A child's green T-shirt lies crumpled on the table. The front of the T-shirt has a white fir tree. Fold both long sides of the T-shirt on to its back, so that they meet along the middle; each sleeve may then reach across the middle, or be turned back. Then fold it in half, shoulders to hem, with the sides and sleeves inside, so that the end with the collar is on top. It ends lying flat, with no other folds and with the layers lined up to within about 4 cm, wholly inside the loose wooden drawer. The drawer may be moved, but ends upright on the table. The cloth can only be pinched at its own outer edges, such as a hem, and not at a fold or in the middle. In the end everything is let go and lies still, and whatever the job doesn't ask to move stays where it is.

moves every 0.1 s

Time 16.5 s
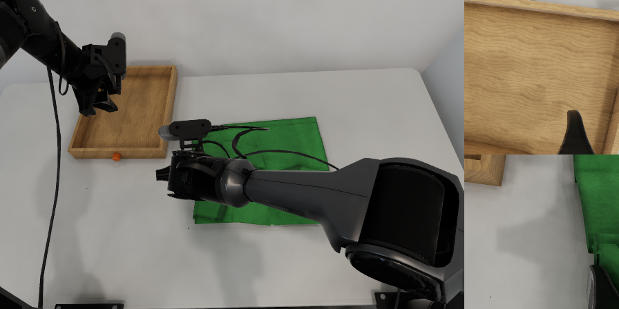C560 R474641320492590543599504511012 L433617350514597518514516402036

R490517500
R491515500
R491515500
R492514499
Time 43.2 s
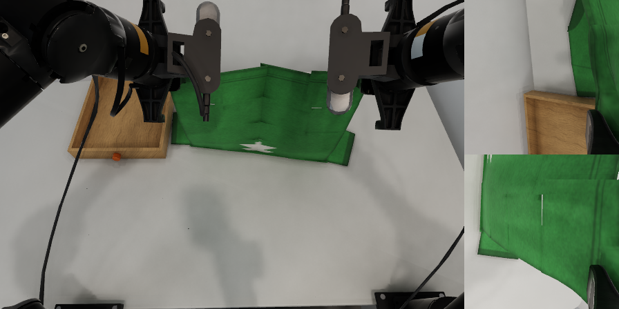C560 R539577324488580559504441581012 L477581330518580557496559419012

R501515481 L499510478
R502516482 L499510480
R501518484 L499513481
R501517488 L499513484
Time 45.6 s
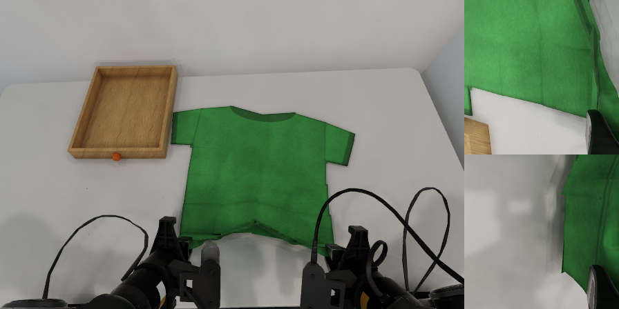C560 R536633276488580559506441581012 L474635280519580557497559419012

R502519492 L498516492
R503518494 L498515493
R503515495 L498513494
R503513497 L498510495
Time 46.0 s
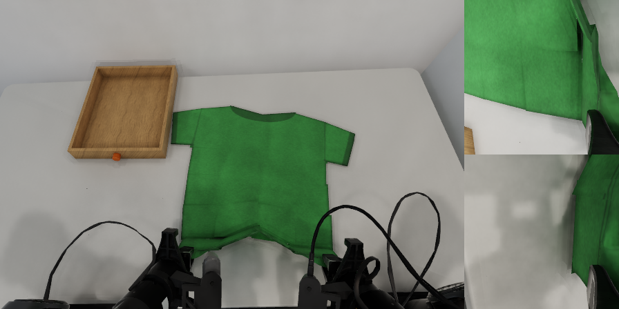C560 R535638273489580559507441581012 L474640277519580557497558419012

R504511498 L497508496
R504510498 L497507497
R504510498 L497507498
R505510499 L498508498
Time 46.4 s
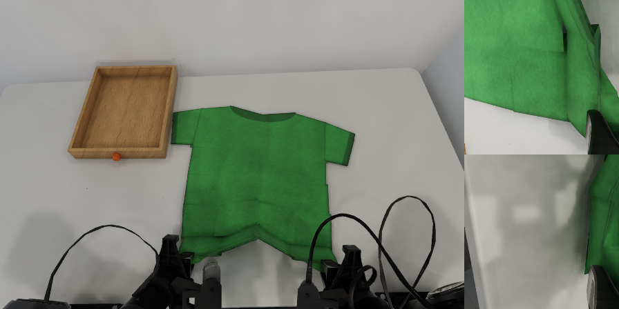C560 R535640271488580559507441581012 L474643275519580556497558419012

R505508500 L498506499
R505506502 L498503500
R505504503 L497500502502501502490
R505503504 L497500503502501502490
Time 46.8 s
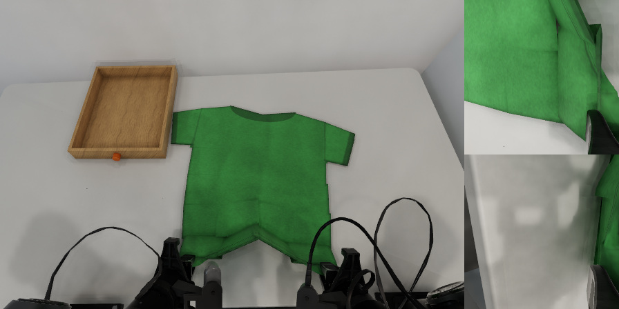C560 R535641270488580559507442581012 L474644275519580556497558418012

R506502504 L497500503502502502490
R506502504 L497499503503502502490
R505502503 L497499503502501502490
R503501502 L498499503
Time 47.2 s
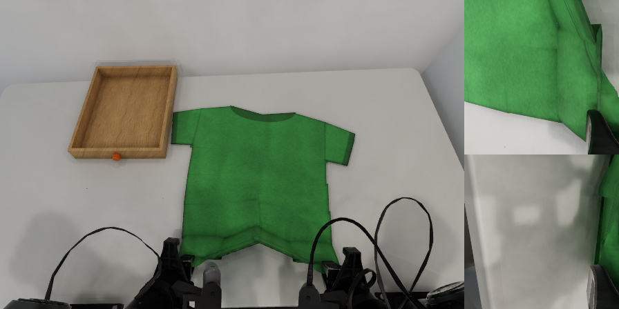C560 R536642271489579560505440580012 L474644275520580556496558419012

L498499502
L498499502
L498499502
hold
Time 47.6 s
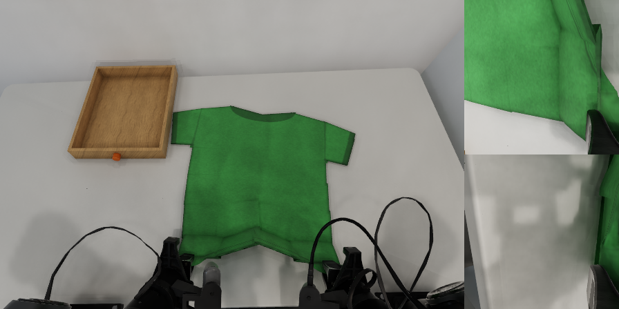C560 R536642271489579560505440580012 L473644275519580557495559419012

hold
hold
hold
R500500500499500500521 L500500500500500500521
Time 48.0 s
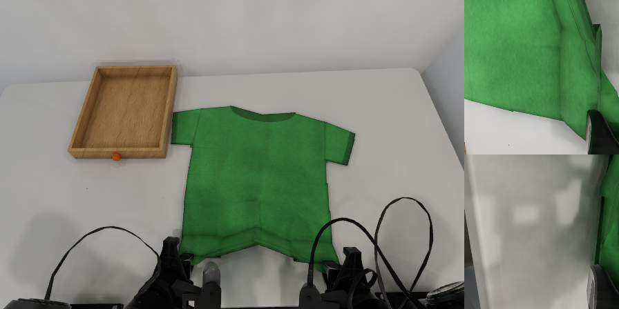C560 R536642271489579560505440580014 L473644275519580557495559419014

R500500500499500500521 L500500500500500500521
R500500500499499500515 L500500500500500500516
hold
hold
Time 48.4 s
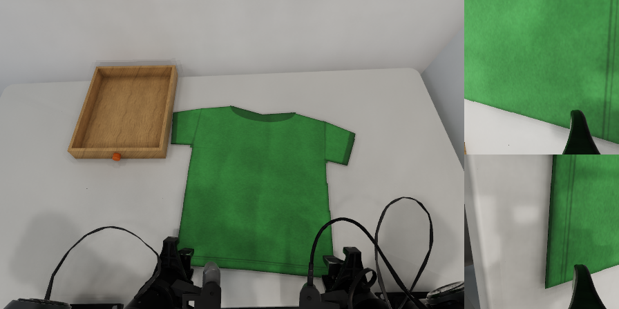C560 R536642271489579560504440580031 L473644275519580557495559419032

hold
hold
R497487509500502501500
R495476517500504501500
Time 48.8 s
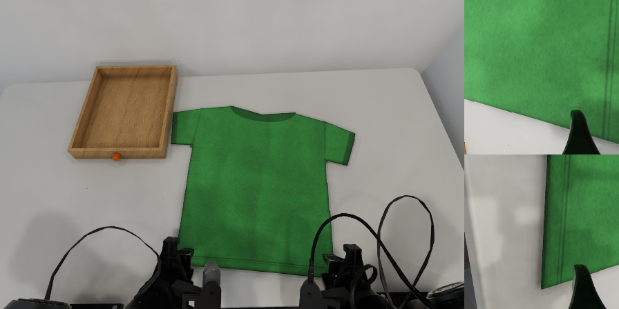C560 R536640272488580559506441581031 L473644275519580557495559419032

R493467522500505501500
R498466525498512502500
R504469526497518502500
R510478522496523503500
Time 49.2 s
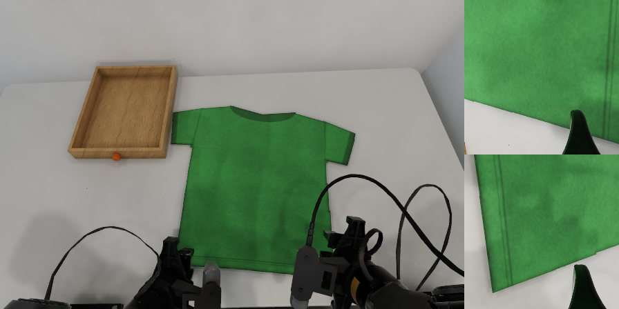C560 R535631281494581558518444581031 L473644275519580557495559419032

R513486517496524504500
R514491513495524505500
R514492511495524506500
R514492510496525506500
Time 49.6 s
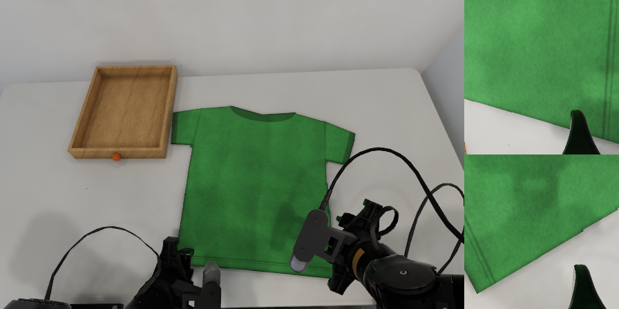C560 R540628285505584554541449576031 L473644275519580557495559419032

R514492509496525506500
R514492509496526507500
R513492509496526507500
R513493508497526507500
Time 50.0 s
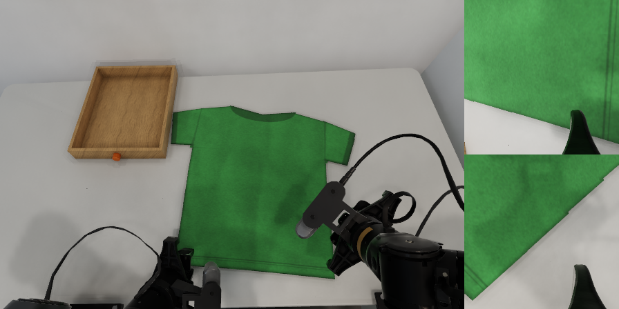C560 R545627289513587548563456563031 L473644275519580557495559419032

R513493508497526507500
R514493507497526507500
R513492507497525508500
R512493506497523507500 L503487507499498499500
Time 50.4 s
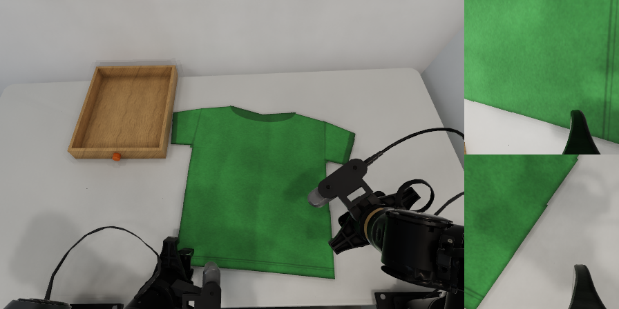C560 R550626292519590540581463545031 L473644276519580557495559419032

R510493505498521507500 L506474514499495498500
R508494504498518506500 L509467517498494497500
R509493504498520506500 L519469517496489494500
R510492505498523507500 L529474518495484492500
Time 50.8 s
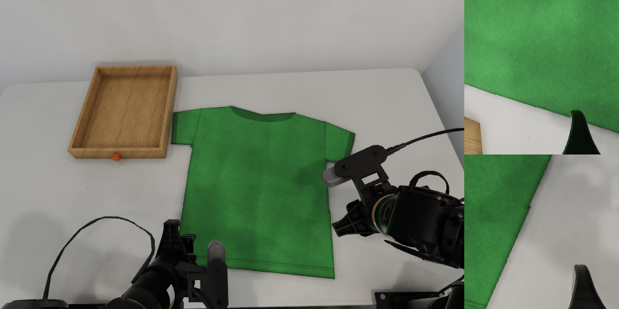C560 R554624293521592534591469527031 L476635281516581557504557418032

R511492505499525508500 L537483516493480490500
R512493505499525508500 L538493515493479491500
R512493505499525508500 L538499513492479491500
R512492505499525509500 L538501514492478490500
